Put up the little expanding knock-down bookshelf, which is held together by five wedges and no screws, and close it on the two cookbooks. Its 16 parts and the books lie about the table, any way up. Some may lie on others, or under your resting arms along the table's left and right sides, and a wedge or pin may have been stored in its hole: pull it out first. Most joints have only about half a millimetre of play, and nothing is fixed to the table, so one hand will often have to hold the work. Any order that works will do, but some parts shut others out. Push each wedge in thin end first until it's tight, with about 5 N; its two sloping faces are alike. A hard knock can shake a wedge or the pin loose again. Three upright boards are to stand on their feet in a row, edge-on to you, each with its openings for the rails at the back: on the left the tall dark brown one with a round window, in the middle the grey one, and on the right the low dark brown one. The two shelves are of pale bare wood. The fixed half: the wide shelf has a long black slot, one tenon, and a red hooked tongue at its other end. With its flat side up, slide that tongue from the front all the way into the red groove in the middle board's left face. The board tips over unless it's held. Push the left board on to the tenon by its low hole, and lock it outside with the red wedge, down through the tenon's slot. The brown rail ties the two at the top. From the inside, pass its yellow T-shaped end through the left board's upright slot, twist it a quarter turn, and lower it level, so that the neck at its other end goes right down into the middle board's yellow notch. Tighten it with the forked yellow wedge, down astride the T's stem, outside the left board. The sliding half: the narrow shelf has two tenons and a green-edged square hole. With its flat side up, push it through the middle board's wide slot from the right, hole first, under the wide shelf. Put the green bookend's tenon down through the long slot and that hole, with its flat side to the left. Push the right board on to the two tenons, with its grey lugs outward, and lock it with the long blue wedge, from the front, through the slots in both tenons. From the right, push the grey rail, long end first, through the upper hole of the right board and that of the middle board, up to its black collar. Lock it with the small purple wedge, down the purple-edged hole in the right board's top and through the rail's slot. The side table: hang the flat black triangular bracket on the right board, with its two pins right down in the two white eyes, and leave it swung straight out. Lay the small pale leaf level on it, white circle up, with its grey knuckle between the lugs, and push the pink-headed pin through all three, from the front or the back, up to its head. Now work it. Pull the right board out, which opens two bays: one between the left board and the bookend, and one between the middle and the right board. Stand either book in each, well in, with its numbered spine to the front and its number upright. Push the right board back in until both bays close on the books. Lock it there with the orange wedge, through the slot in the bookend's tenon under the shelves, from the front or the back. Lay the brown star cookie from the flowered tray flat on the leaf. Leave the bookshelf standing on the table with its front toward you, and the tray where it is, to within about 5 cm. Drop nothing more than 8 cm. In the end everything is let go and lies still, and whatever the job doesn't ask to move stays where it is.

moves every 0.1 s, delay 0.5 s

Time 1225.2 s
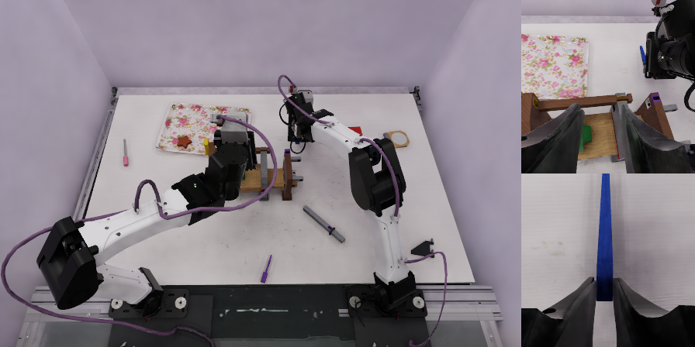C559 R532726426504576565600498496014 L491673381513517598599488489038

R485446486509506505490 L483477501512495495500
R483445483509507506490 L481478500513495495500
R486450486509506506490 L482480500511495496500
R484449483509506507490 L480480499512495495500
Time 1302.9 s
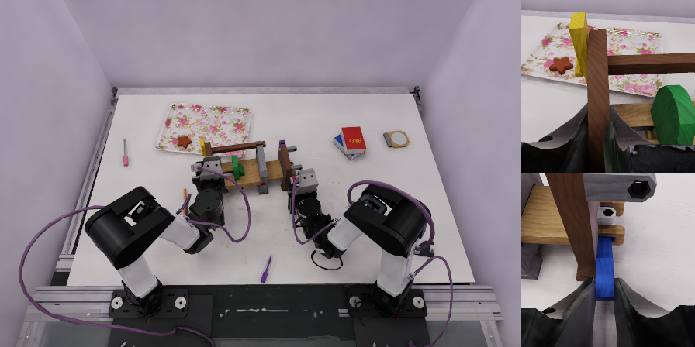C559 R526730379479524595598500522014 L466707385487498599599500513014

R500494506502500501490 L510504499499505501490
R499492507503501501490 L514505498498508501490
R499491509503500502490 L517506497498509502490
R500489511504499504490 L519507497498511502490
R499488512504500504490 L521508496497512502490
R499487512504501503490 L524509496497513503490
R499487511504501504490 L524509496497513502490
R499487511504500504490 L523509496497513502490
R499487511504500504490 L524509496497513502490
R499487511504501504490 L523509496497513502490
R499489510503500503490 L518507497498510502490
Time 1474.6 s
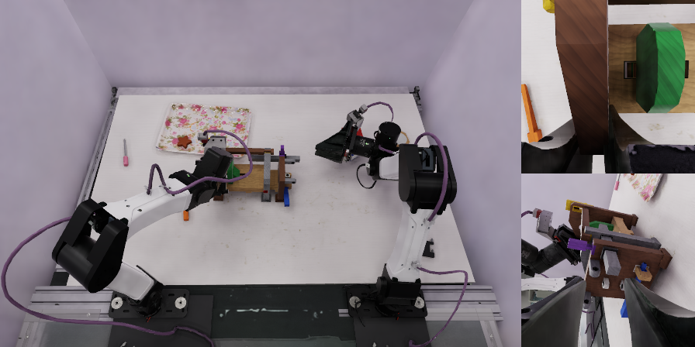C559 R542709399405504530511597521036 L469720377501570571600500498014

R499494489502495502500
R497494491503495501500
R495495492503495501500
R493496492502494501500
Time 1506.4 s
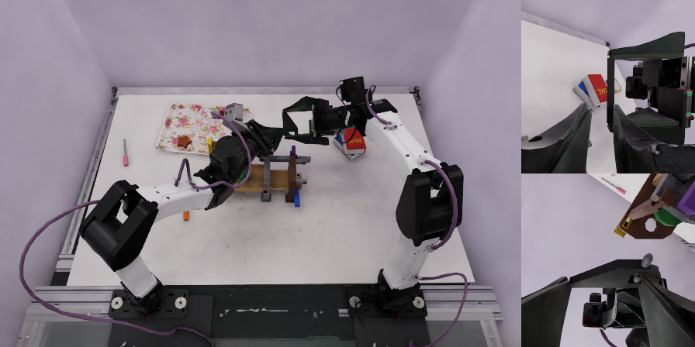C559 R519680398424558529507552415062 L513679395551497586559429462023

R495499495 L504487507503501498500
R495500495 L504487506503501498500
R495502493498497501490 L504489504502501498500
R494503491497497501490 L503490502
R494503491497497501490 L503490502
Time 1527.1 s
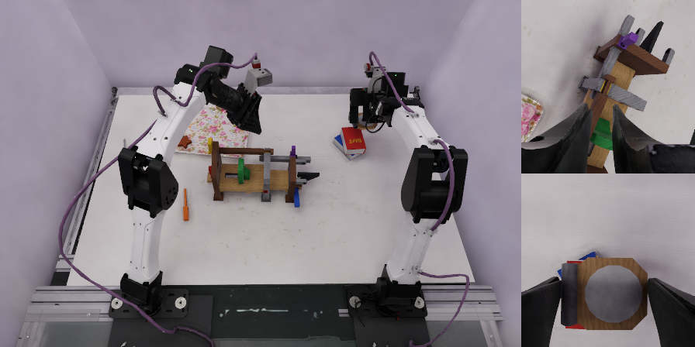C559 R580708430492570571600503509077 L500685400577563512540467414022

R491485469500514498490 L461493524506484502500
R490484467501514498490 L459492525507484501500
R492485464501514498490 L459494524508483501500
R491486459500515497490 L454495524508481502500
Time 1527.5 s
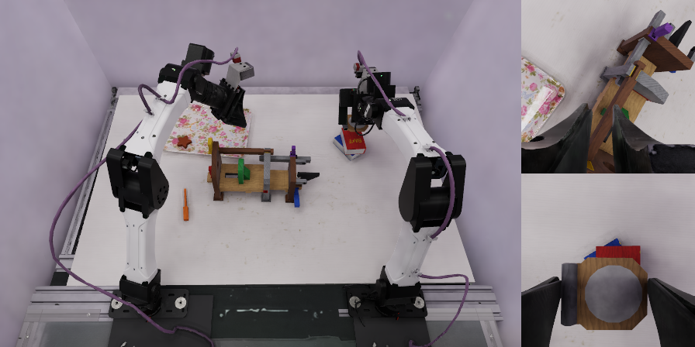C559 R571703424495571571600502505077 L489685405574564522551469420022

R497487467500514497490 L462493522508484502500
R496488465501514497490 L461492523509484502500
R497491461502514497490 L461494521509483501500
R497493454502514497490 L456497519509482501500
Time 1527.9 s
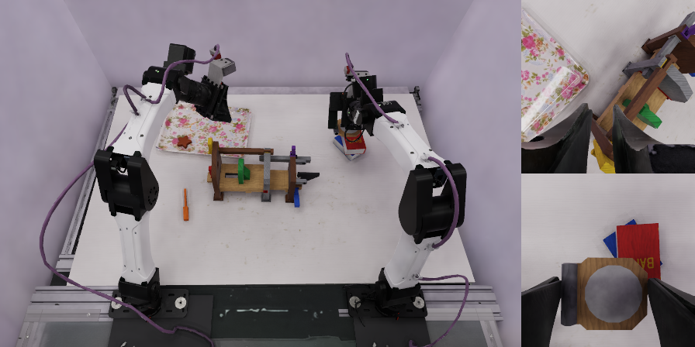C559 R563700415500571570600501499077 L477686411569564535563472427022

R493492453503512498490 L453497519510481501500
R488491455505509499490 L455495520511481502500
R489495458505508499490 L459495519512482502500
R486505464504504499490 L461495518512483502500
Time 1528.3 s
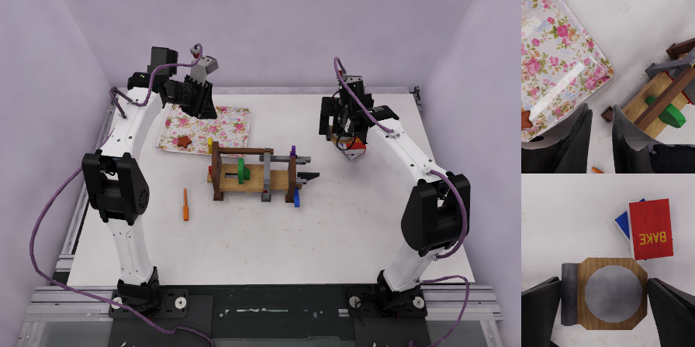C559 R557696406505571570600500493077 L466688414562563546572476435022

R483512471503501500490 L461497516512483501500
R481516477503498501490 L461496516511484501500
R486519486503499501490 L458498514512482502500
R490519493504500501490 L455498514514481502500
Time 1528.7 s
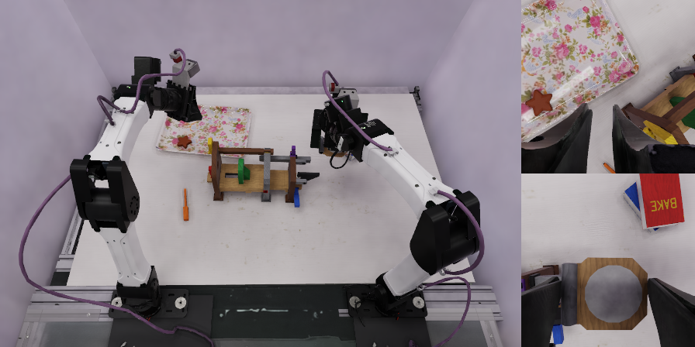C559 R551694394506570571600500492077 L455690416555562557581479445022

R497510499505502502490 L452502510515480502500
R501503502505504502490 L449502510516479502500
R504498504505505502490 L448501509517479503500
R504497503505505502490 L449501508518479503500
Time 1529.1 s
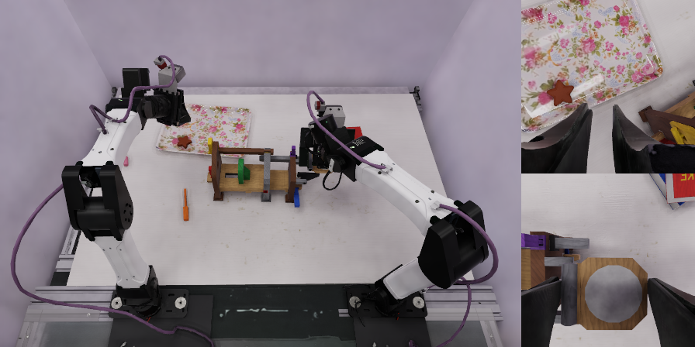C559 R542699384502571570600499498077 L446694417546558567587483455022

R505498502504505501490 L450501504518479504500
R505498501503505501490 L450501502518479504500
R507498500503505500490 L451501499518479504500
R506496501503504500490 L451501497518479504500
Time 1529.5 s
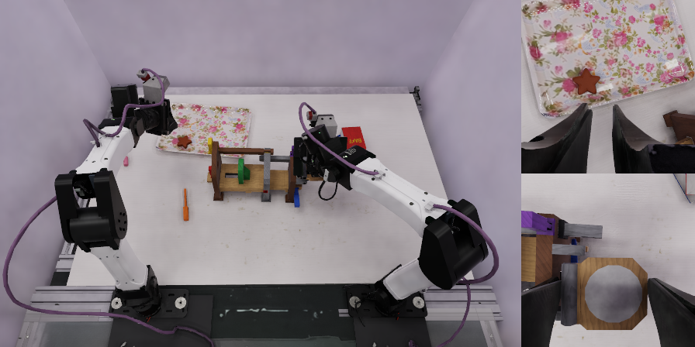C559 R539704382499571570600499502077 L435700415534554577594487468022

R505496501503503500490 L462494501515484504500
R503497501 L463493499515484504500
L462492497516484505500
L467493497513486504500
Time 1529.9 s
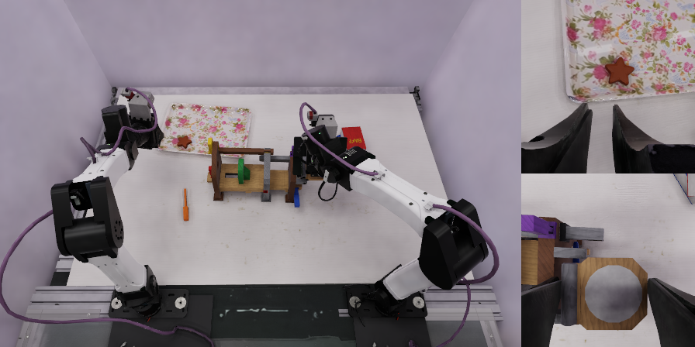C559 R539704382499570571600501501077 L423708411520548586598491482022

L464498493512484504500
L462497493513483504500
L467496494512486504500
L467503492509485503500
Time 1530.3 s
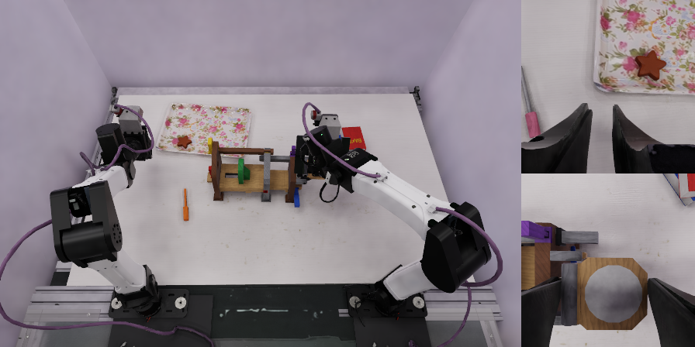C559 R541703383501568573600501497077 L414713407506540592600495496022

L469502495508486503500
L470509493506486502500
L474511495504488501500
L475511500503489501500
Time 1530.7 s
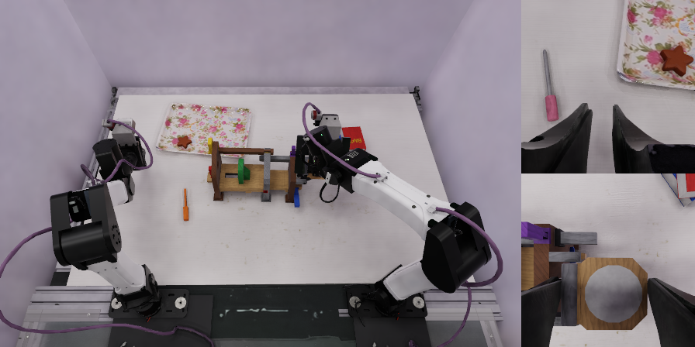C559 R541703383501568573600501497077 L408717402496535593600497505022

L476508504503490501500
L476508505503491501500
L478508504502491501500
L480506504502492501500
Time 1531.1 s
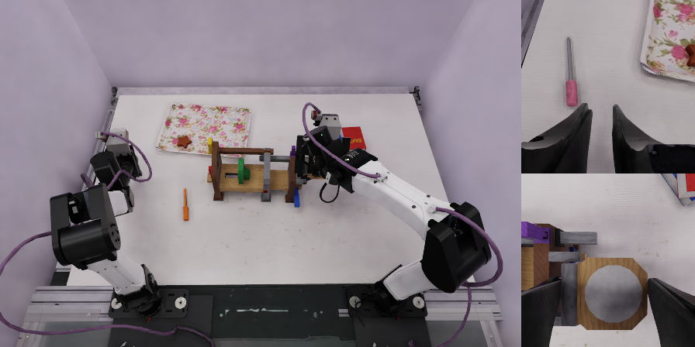C559 R541703383501568573600501497077 L401721397486532594599499515022

L481505504502492501500
L481505504502492501500
L481506504502492501500
L482505504502492501500
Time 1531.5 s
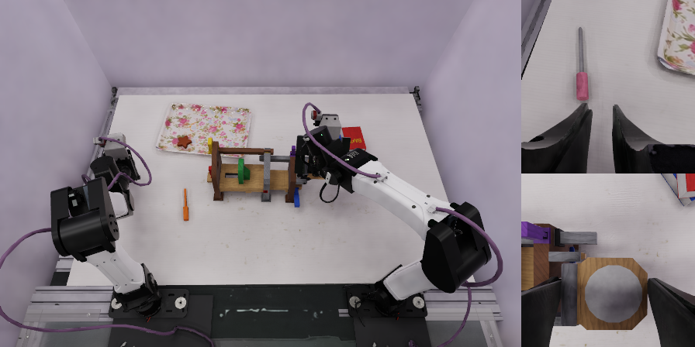C559 R541703383501568573600501497077 L398725397482532593598499519022

L483502504502493501500
L484499504503494500500
L485498504503494500500
L486498505503494500500
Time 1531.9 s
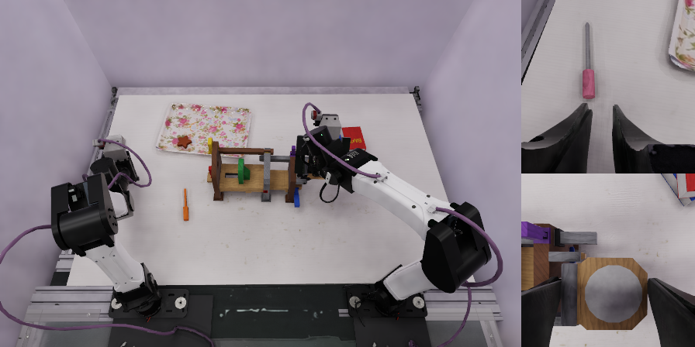C559 R541703383501568573600501497077 L397727398480532593598500521022

L488499505502495500500
L489499504502495500500
L489498504502496501500
L491494505503497501500
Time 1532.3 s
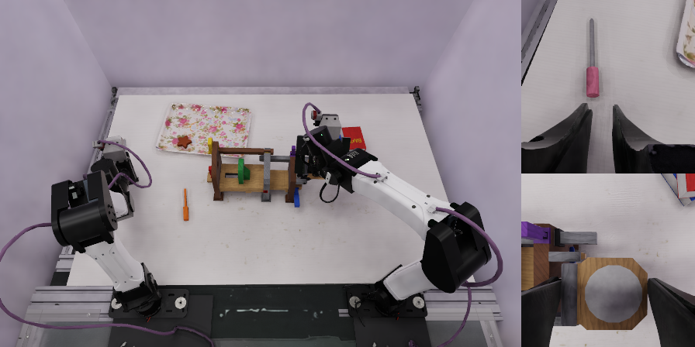C559 R541703383501568573600501497077 L395728397479532592597500523022

L494493505503498501500
L497493505
L499496503
hold
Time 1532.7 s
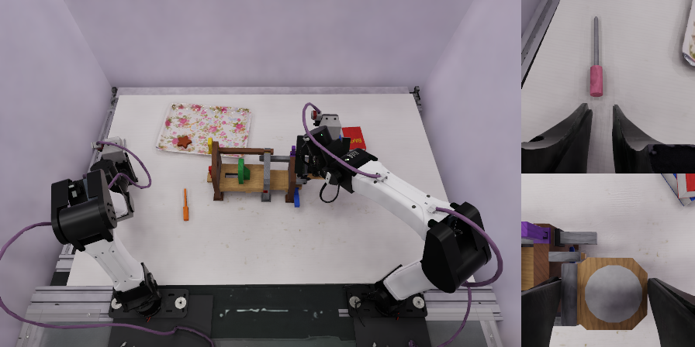C559 R541703383501568573600501497077 L394729397476532592597500525022

hold
hold
hold
hold
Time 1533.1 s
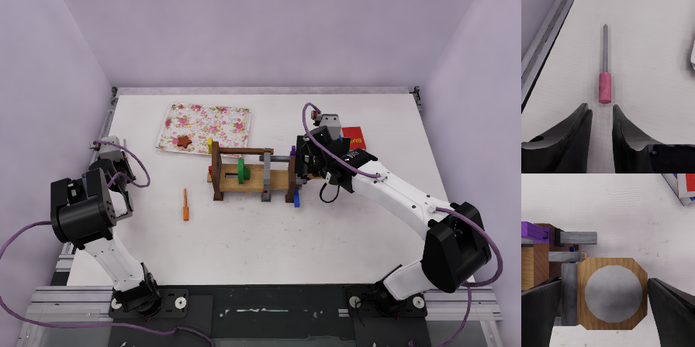C559 R541703383501568573600501497077 L392728398474530592596500527022

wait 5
R499504500499500499490 L500505507500501500508
R498507500 L499508515500501500508
R498509500 L498512520500501500506
R499508500 L499511522
R499503501 L499504516
R498501502 L500502513
R499501502500500500490 L500500511
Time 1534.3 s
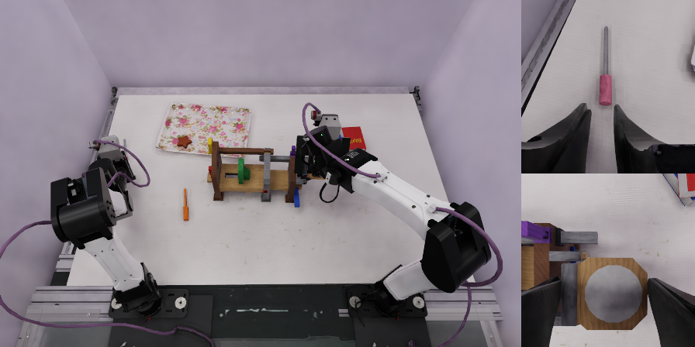C559 R541703383501569573600501497077 L392729400474531592596500528030

R499502503 L499500513
R499502504 L500502512
R498502504 L501500510
R498501505 L502499507
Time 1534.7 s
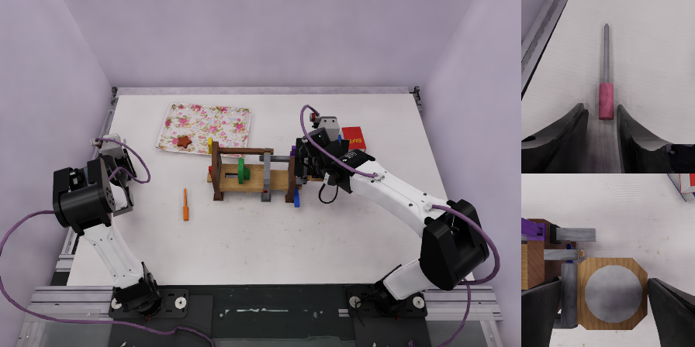C559 R541705382502570572600500497077 L390734404474532591596499527030

R497501506501500500490 L502499504
R497501506503500500490 L502499502
R496502505504500500490 L502499502
R498504503505500500490 L502499502
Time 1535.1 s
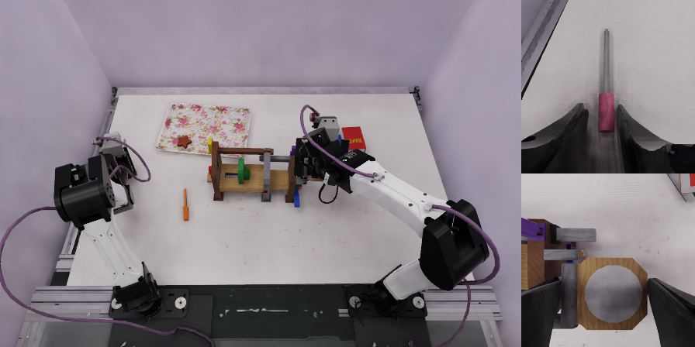C559 R541705382502570572600500497077 L389735407474531592596500527030

R500504501506500499490 L502499502
R500501501506500499490 L502499501
R500499501505500499490
R501495501504500499490
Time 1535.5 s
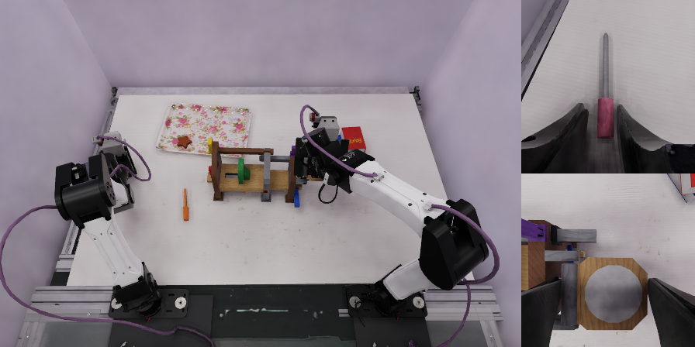C559 R540706383502569572600500497077 L389735408474530592596500527030

R501495501503500500490
R501495501503500500490
R501495501
R501496501
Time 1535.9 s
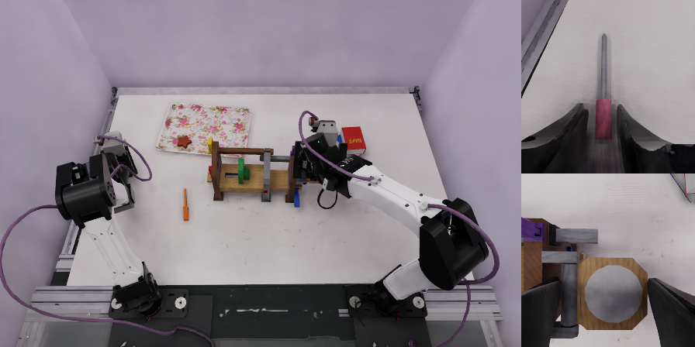C559 R540708383502567574600500497077 L390735408474530592596500527030

R501496501
R501496501
R501496501
R501496501
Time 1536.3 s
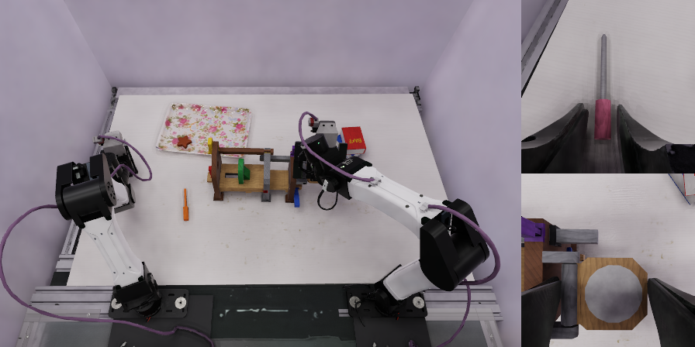C559 R540708383502566575600500497077 L390735408474530592596500527030

R501496501
R501497501
R500498501
hold
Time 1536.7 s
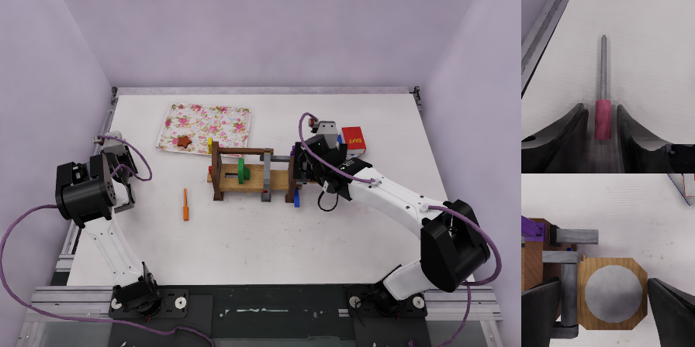C559 R540708383502566575600500498077 L390735408474529592596500527030

hold
hold
L501501500499501500470
R499501501 L502501500499501500470
R499502501 L502501500499501500481
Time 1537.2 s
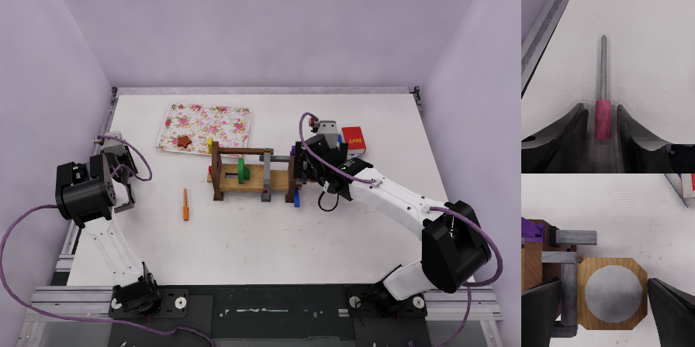C559 R540707383502565576600500498077 L390735408474529592596500527030

R499504500 L502501500499501500488
R499504500 L502500500499501500488
R499504500 L502501500499501500488
R499503501
R499503501
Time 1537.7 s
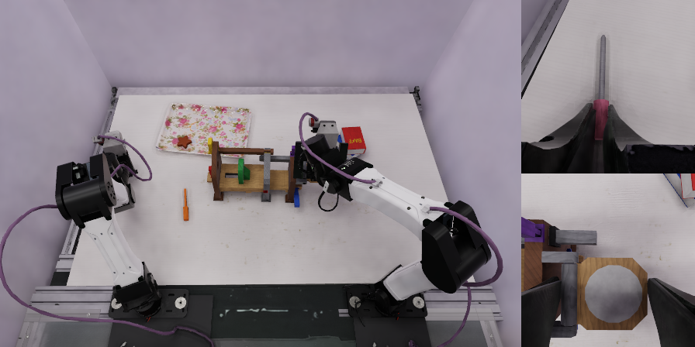C559 R540707383502565576600500498077 L390735408474529592596500527013

R499503500
R499503500
R499502500
hold
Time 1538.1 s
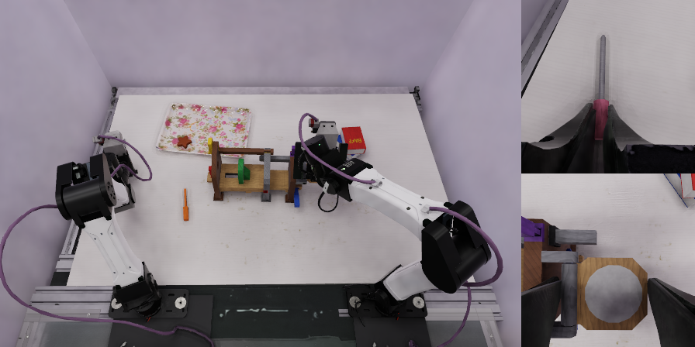C559 R540708383502565576600500498077 L390735408474530592596500527013

hold
hold
hold
hold
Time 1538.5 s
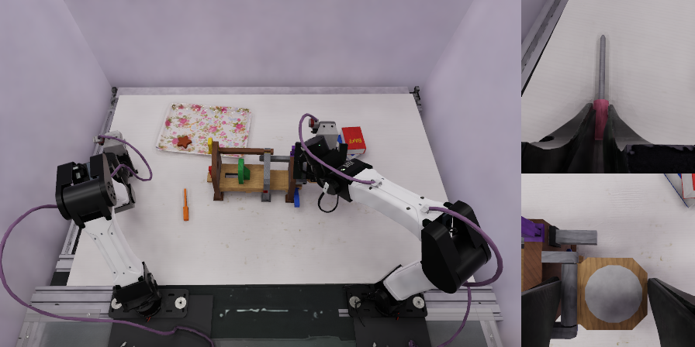C559 R540708383502565576600500498077 L390735408474530592596500527013

hold
R501502500499501499514
R501502499499501499509
R502499495499501499509
R503495492
R503489488
R503484486
R503474481
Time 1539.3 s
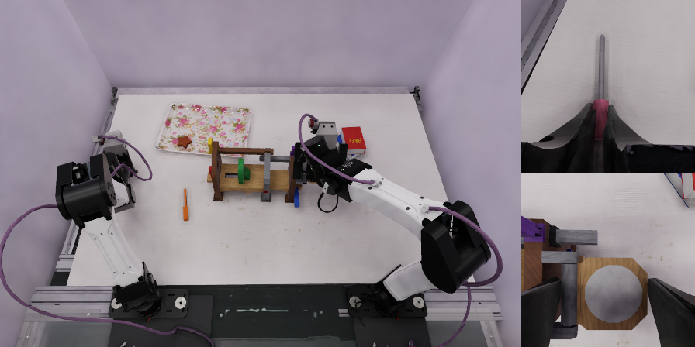C559 R540708383502565576600500498081 L390735408475530592596500527013

R501465479500500501500
R504457481497499499500 L504494498497501497490
R508453483494499497500 L508488496494501495490
R512460499491498496500 L516477501494502492490
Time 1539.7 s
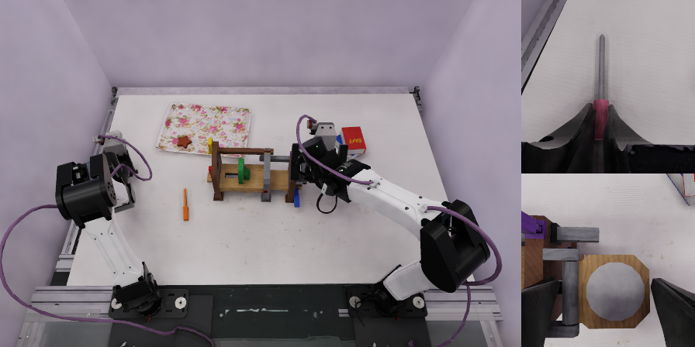C559 R540708382503565576600499498085 L390735408475530592596500527013

R514472510488496495500 L520468509497501490490
R514487512488495495500 L517469513500500491490
R516501516486494495500 L517469516502498491490
R515504517487492496500 L518470516502497490490
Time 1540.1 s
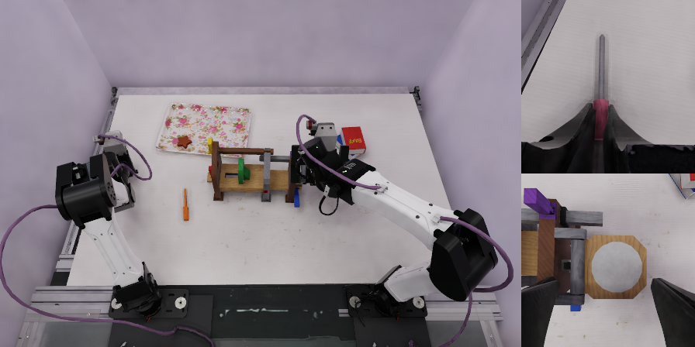C559 R539701377502566575600498500085 L390734408475532592596499526013

R515500525488492498500 L521465519503496490490
R511497519491493499500 L513467516505495493490
R511499519492493500500 L512464516506493493490
R513501518492493500500 L513465515507492493490
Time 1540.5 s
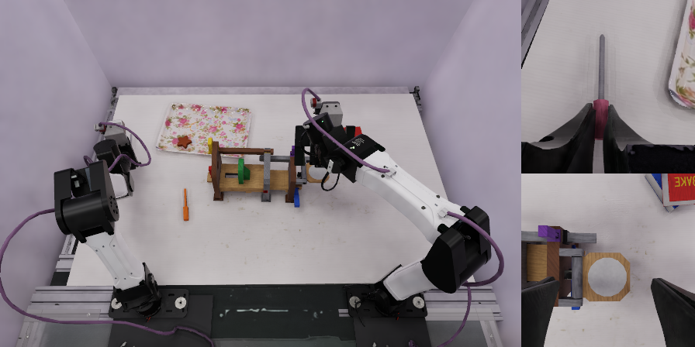C559 R541691382504570572600496499085 L397727410481538591597494522013

R518502526492493501500 L518461517507492492490
R517501522493494501500 L514462517508493493490
R518503520493494502500 L516459516509492493490
R518503519493493502500 L517460514509491492490
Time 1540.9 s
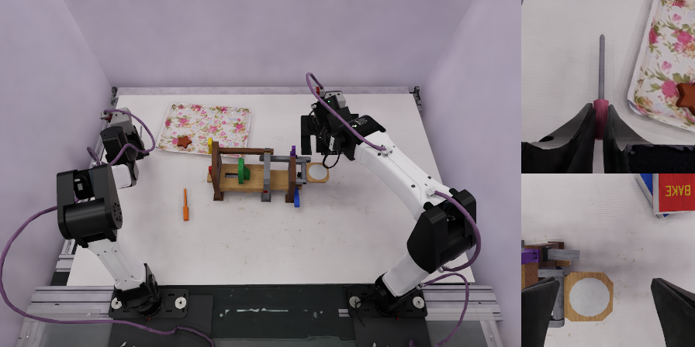C559 R546693390505576565600493501085 L406720414487540591597487520013

R521503524493494503500 L522459514508491491490
R518502520494494503500 L518462513508492493490
R519505518495494503500 L519461512509492492490
R518506517495494503500 L519462509509490492490
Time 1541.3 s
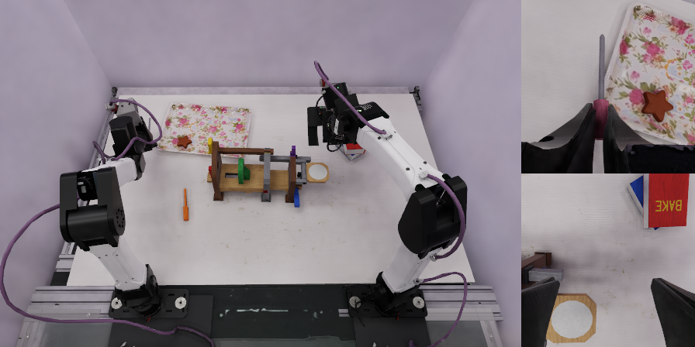C559 R552696398504580560600492503085 L414713417489540591596480520013

R522506522496494504500 L524461509510490491490
R519504519497495504500 L518463509510491492490
R521508517497495504500 L520461508511491492490
R520509518497496504500 L520461505511490491490
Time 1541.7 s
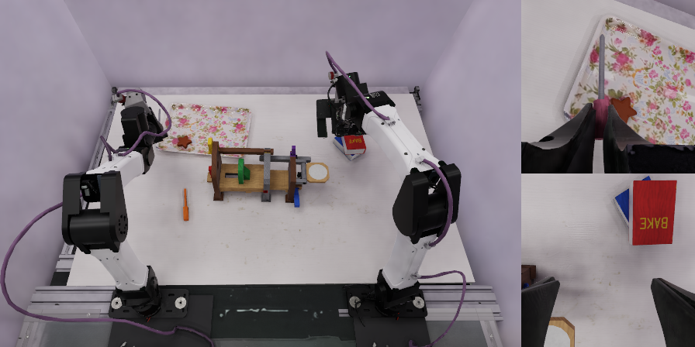C559 R559699406503583556600493504085 L423706420490538592594474521013

R522510524498496504500 L525459504511490490490
R518507520499497504500 L521462505511491491490
R515513515499497504500 L521462503511491490490
R511516514500497504500 L520463501511490490490
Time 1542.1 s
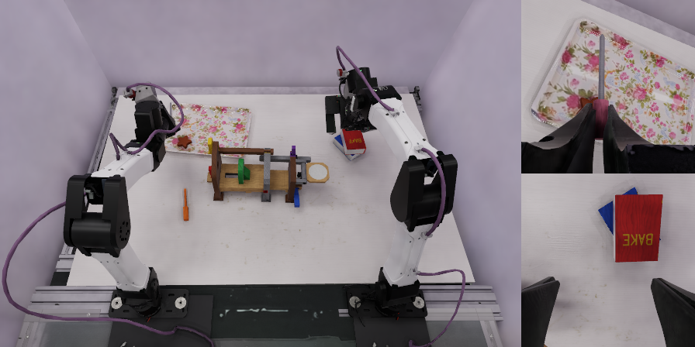C559 R567704413502585552600495505085 L434700421491536593592467522013

R509520518500496504500 L525463499511489489490
R508518516500497504500 L521464500511491490490
R506510511500497503500 L522464499512491489490
R502496508502497503500 L520465496512490488490
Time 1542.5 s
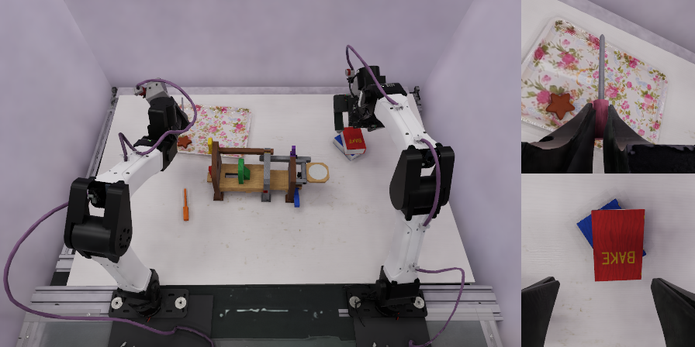C559 R573709418501587550600496504085 L444694420492534594590461522013

R499487507504496503500 L525465494512489487490
R498486507504496504500 L520467495511491489490
R498487506504497504500 L521468493511491488490
R499487506504497504500 L519469492511490488490
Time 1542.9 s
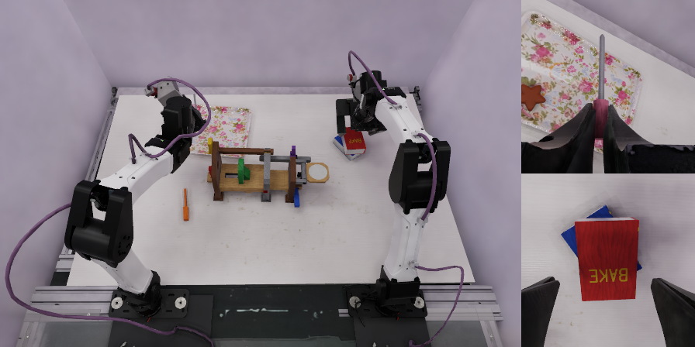C559 R576718421501588547600497504085 L454690418492531595586455522013

R500487505503498503500 L524468489512490486490
R501488504503498502500 L520471491511491488490
R500491502 L520473489511491487490
R499496498 L518474488511490486490
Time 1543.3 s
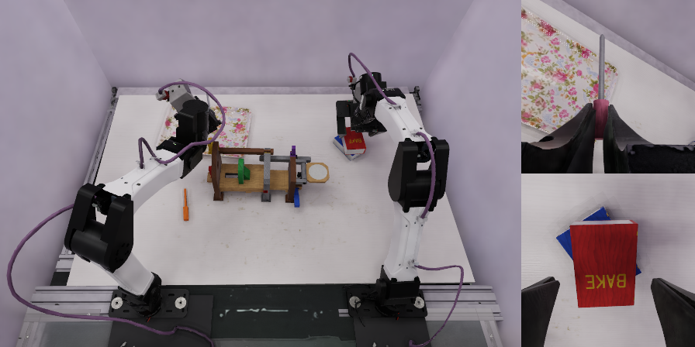C559 R576719422500589547600497505085 L465685415493528596583448521013

R499497497 L523473484512491484490
R499498498 L518475487511492486490
R500498498 L517478485511492485490
R500498498 L516483483511491485490
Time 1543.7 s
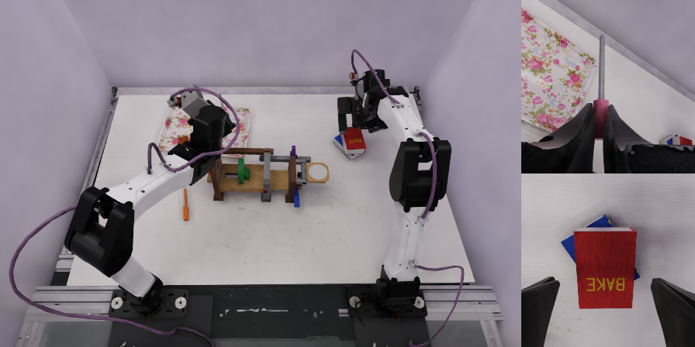C559 R576717424497587549600500507085 L475682410494525597579441520013

R500498498 L520486478510492484490
R500498498 L516489482509493486490
R500499498 L515492481508493485490
R500501498 L513492480508493484490
